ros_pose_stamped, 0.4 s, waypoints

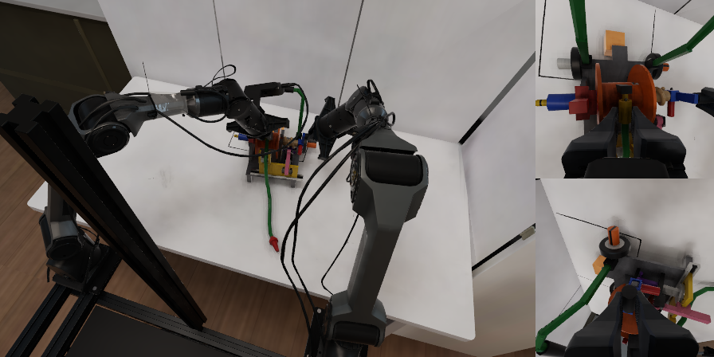R 449 -141 145, 26 47 -85, -93 -12 -35, 15. L 420 -19 143, 42 -23 -88, 9 -95 29, 14. Camera -159 -195 799, 55 16 -82, 29 -96 0
right_pose: {position: {x: 0.4492, y: -0.1406, z: 0.1450}, orientation: {x: -0.746, y: 0.605, z: 0.047, w: 0.274}}
right_gripper: {position: 0.0149}
left_pose: {position: {x: 0.4198, y: -0.0193, z: 0.1432}, orientation: {x: 0.967, y: 0.074, z: 0.206, w: 0.134}}
left_gripper: {position: 0.0144}

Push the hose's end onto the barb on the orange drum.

right_pose: {position: {x: 0.4432, y: -0.1373, z: 0.1418}, orientation: {x: -0.754, y: 0.599, z: 0.056, w: 0.266}}
right_gripper: {position: 0.0000}
left_pose: {position: {x: 0.4112, y: -0.0214, z: 0.1443}, orientation: {x: 0.965, y: 0.073, z: 0.208, w: 0.139}}
left_gripper: {position: 0.0000}
